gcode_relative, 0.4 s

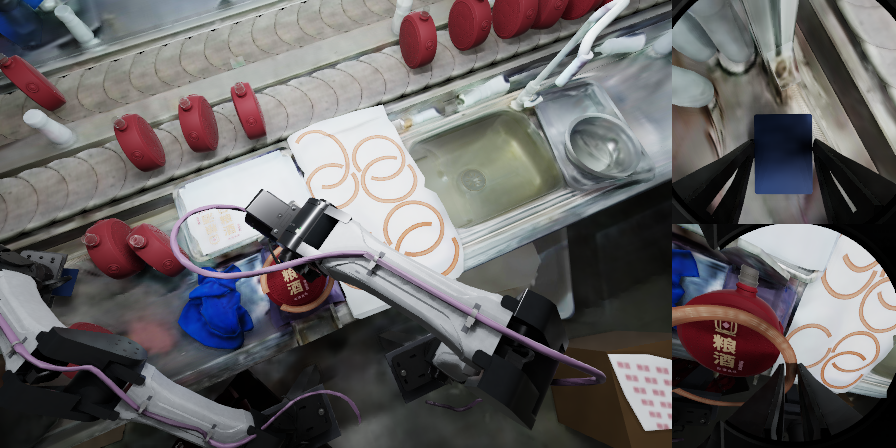R 279 -28 168, 14 -9 -99, 37 -92 14, 13. L 478 558 60, 22 42 -88, 89 -45 1, 61. Camera 151 -3 764, 27 -11 -96, -39 -92 0

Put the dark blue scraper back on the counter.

T1 G91 G1 X-1.8 Y4.9 Z-0.4 A0.1 B-0.2 C-0.2 S10.2
T2 G91 G1 X-1.2 Y-0.9 Z-12.5 A-0.8 B1.2 C0.0 S58.4
